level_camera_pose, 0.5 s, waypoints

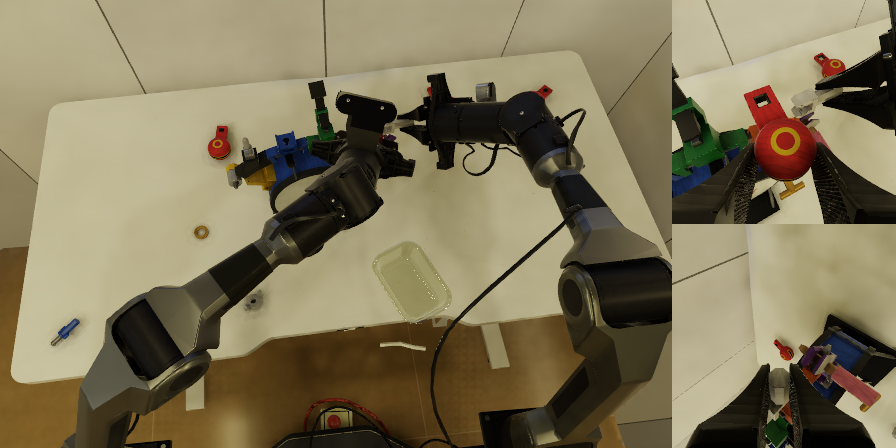R 115 662 500, -61 62 48, 17 70 -69, 14. L 46 626 431, 16 65 74, 97 3 -24, 39. Camera 868, 0 90 43, 100 1 0
R529666375439562548517570431014 L511656358516565574597503476039

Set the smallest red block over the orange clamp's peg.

R529666375439562549516571431000 L513660358516564575597502477000
